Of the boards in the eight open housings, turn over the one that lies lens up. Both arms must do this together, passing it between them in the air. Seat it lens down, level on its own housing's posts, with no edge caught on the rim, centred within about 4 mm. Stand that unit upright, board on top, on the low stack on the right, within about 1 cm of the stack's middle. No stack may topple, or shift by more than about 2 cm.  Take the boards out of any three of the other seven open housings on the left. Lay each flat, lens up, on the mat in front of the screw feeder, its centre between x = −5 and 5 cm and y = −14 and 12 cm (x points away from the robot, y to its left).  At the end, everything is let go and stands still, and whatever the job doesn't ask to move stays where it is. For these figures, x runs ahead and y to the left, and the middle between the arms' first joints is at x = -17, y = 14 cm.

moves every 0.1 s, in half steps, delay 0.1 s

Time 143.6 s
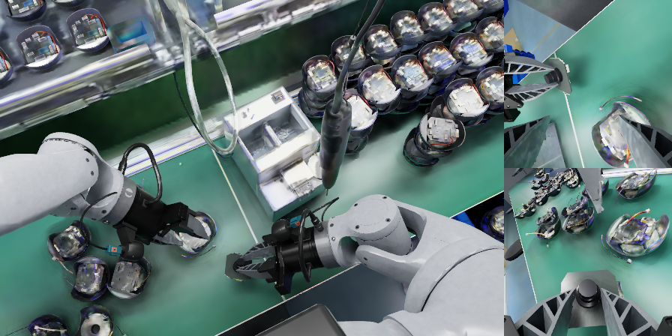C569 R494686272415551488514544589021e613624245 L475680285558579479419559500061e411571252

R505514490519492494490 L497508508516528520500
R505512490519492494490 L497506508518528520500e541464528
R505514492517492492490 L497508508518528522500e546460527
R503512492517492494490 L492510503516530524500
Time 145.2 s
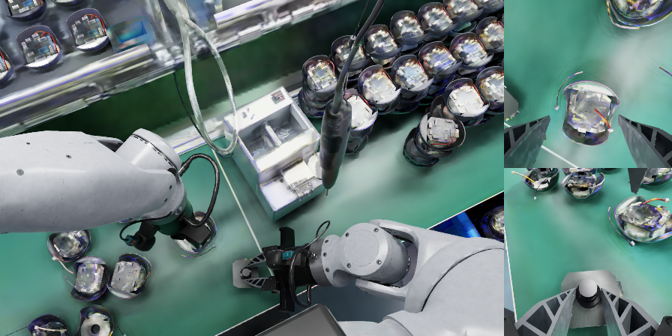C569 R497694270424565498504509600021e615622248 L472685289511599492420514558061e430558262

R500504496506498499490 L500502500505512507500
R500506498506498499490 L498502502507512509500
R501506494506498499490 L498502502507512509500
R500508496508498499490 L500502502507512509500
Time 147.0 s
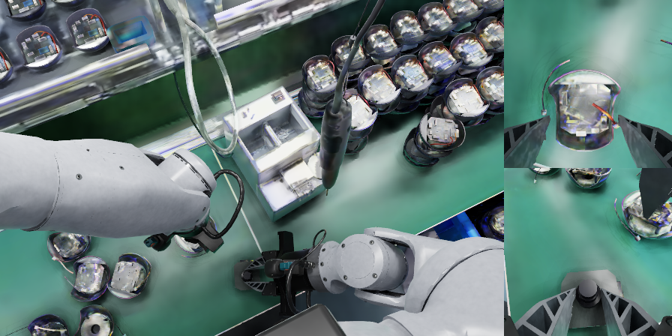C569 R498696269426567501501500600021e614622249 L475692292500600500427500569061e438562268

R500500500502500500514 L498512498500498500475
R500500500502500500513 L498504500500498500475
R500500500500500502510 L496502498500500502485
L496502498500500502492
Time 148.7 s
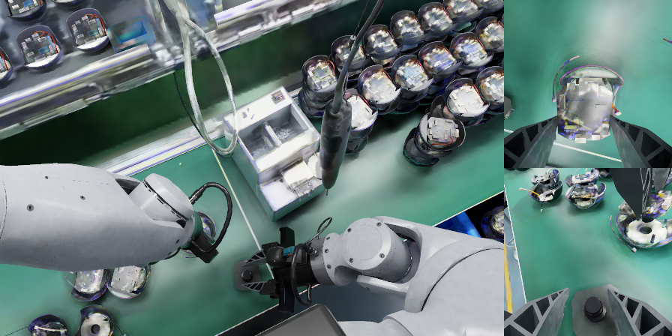C569 R496689269420559492508523597033e615621248 L476685289516597518427499569045e428557260

R489480509469512513500 L498484482526498477490
R489482509467512513500 L498484480525498476490
R487482509467514513500 L498484480525498476490
R487482509469514513500 L498486482525498476490
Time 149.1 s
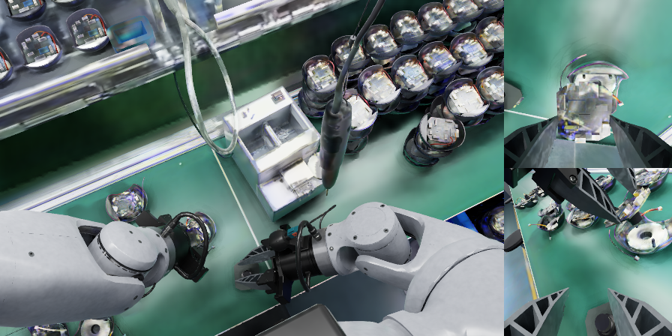C569 R493685270414549487513547587033e613624245 L477681287532587537428497569045e418558253

R487480509469514513500 L498488478523498476490
R487480509467514513500 L498488480525496476490
R487480509467512513500 L498488480525496476490
R489482509467512513500 L496490478523498476490e472538483
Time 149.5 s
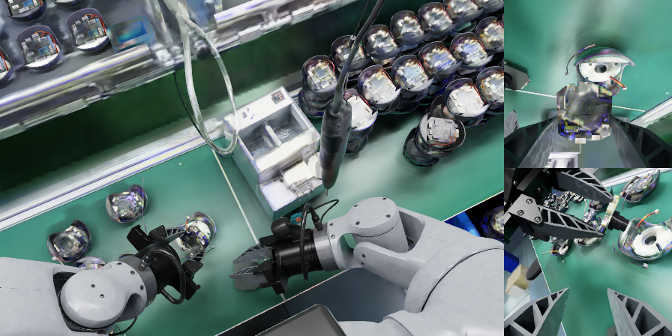C569 R491680271409537484515568571033e611628242 L477678284546572553427496568045e410564248

R487482509467514513500 L496488479525498476490e472542483
R487482507467514513500 L494490481524498478490
R487480507467512513500 L494490481522496478490
R487480509469512513500 L494490483525496476490
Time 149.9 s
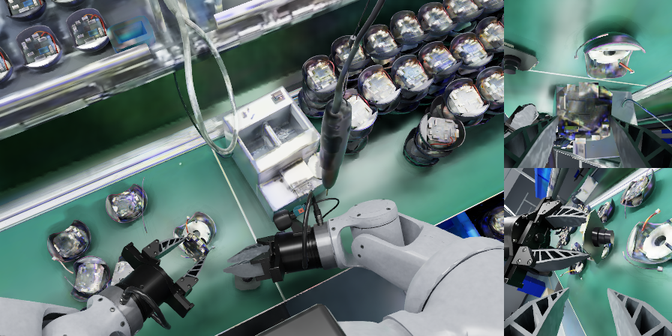C569 R489677272405526485514583553033e608630238 L478675281556554563427496568045e404572244

R487480509469514513500 L496490483525498476490
R487480507467514513500 L494492483524498478490
R487480505465512512500 L495490485525496476490
R487480505467512513500 L495490485525496476490e473572427
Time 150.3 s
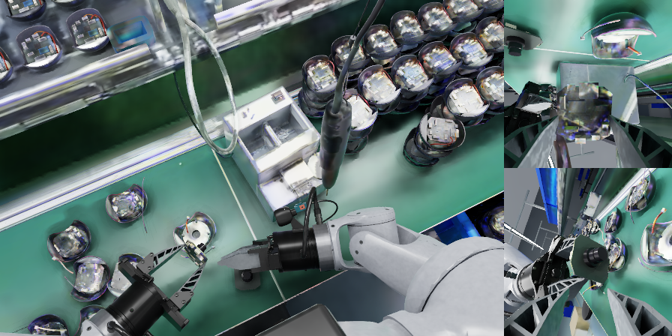C569 R487672273402514489510595531033e605633234 L478671277563531571426496567045e398585235

R487482507467514513500 L495488485525496476490e478572423
R489482505467514513500 L493486487526496477490
R489482505466514515500 L493488487526496477490
R492490503479508508500 L495498493513498487490
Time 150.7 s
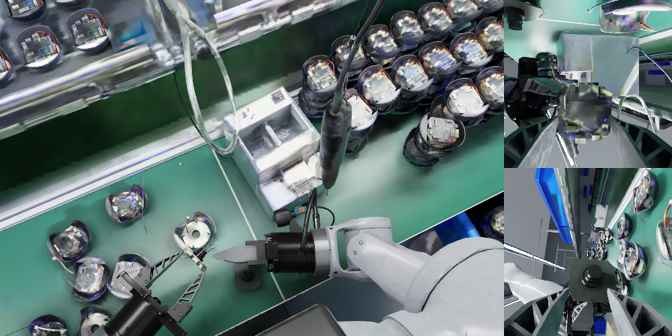C569 R485668275400502496502600506033e601635229 L478667274566505575425496566045e395598223

R496498500494502501500 L496504500e498516476
L498498504e498504484
L496498504
L498498504
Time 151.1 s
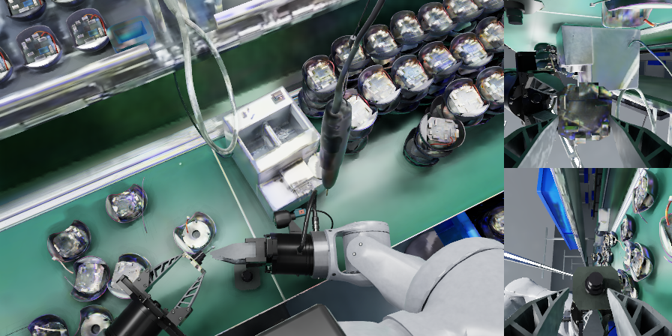C569 R484668275400501498501600500033e600636227 L478668273566501575425496566045e394602219

L498498504
hold
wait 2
R486504499e490510501
R462514496e474526501
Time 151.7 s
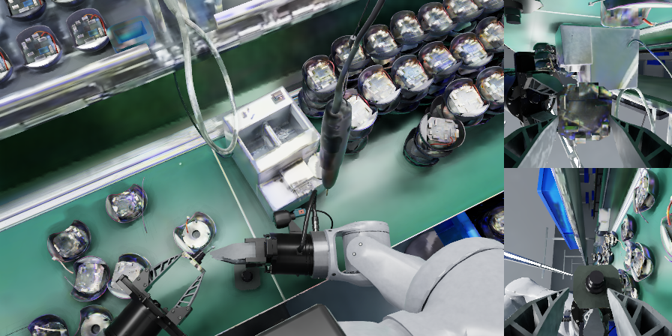C569 R484668275400500498500600501033e599636227 L477667273566501575425496566045e394602219

R454514497e468530503
R472506501e480518502
R490500503
hold
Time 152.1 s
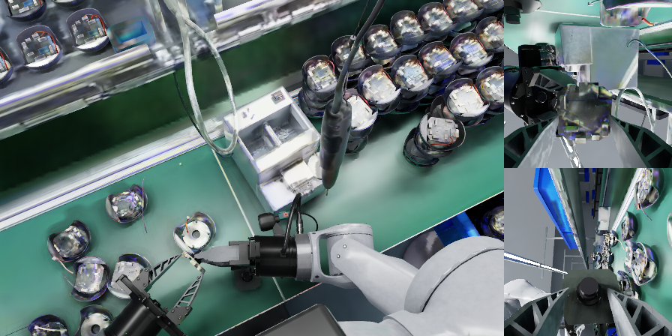C569 R477669274400500498500600500033e595640227 L477667274566501575425496566045e394602219

hold
hold
R500502500500500500476
R500502500500500500476
R500502500500500500487
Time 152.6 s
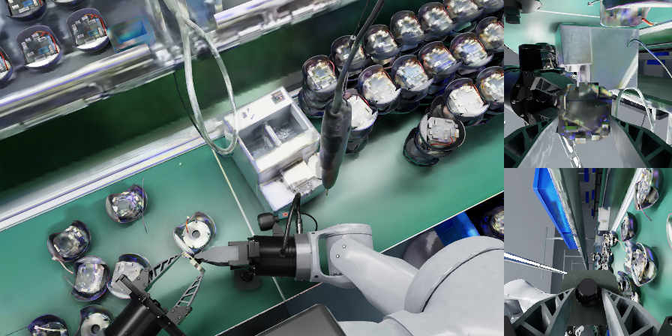C569 R477670274400500498500600500022e595640227 L477667274566501576425496566045e394602219

R500500500500500500489
R500500500500500500489
R500500500500500500489
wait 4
L500500500500500500517
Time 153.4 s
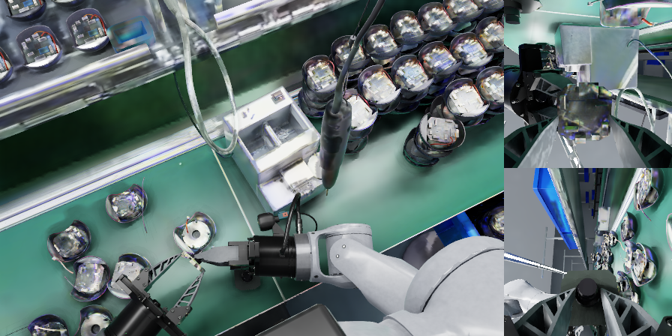C569 R477670274400500498500600500021e595640227 L477667274566501576425496566045e394602219

L500500500500500500517
L500500500500500500513
hold
hold
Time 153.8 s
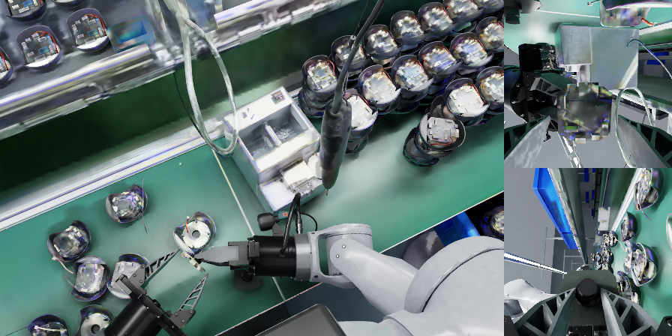C569 R477670274400500498500600500021e595640227 L477667274566501576425496566061e394602219

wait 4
L495500493
L489500487
R512504501511496495490 L481504494493500507500e491474467
R522510500523492490490 L474508501484502516500e487450467
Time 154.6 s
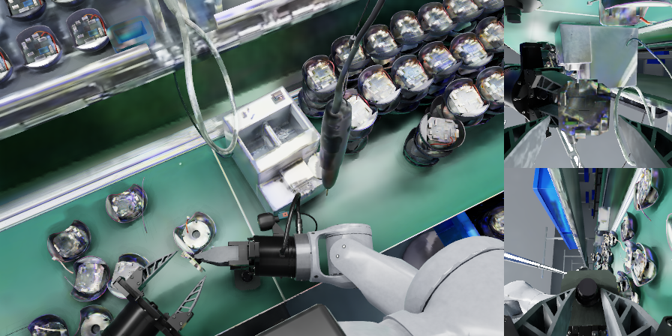C569 R477670274400501497501600502021e596640227 L476668272566502575425496566061e394600217

R522508502521494490490 L475500508486500515500
R522510502521494490490 L479500510486502517500
R526512501525492488490 L481506510482504520500
R522510502521494490490 L485500511486502517500e498454484
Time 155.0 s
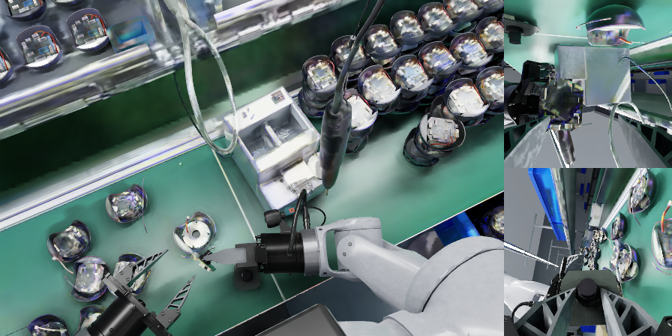C569 R482672274401509494508598518021e600637230 L471669274565519573426495567061e392591213

R522508500519494490490 L487500511486504517500e500458484
R524510500523492488490e528476525 L478506514482502518500
R522510500521492490490e526478523 L482500516488502517500
R522512500521492490490 L486502515488504517500
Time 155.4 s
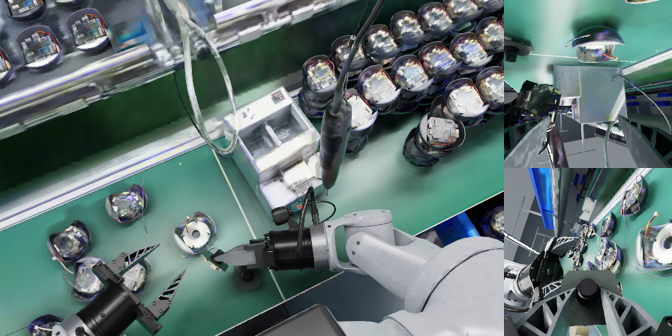C569 R486675275402518491514593533021e604634234 L468670277563535569428494569061e392581213

R524512500523492490490 L484508515482504518500
R522510500521492490490 L484506516484504516500
R522512500519494490490 L484506516486504517500
R522512500521494490490 L482510516484504518500
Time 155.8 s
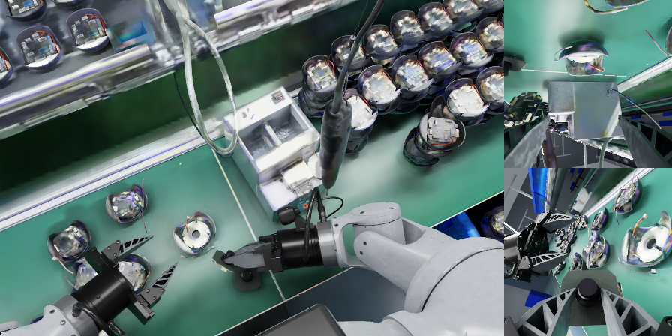C569 R491678275404527490518585550021e609630237 L464672280558551563430493571061e395571218

R524512500523492490490 L484508518484506518500
R522512500521492490490 L484508520486506519500
R522512500521494490490 L484508522486504517500
R520512500521494490490 L484508522486504517500
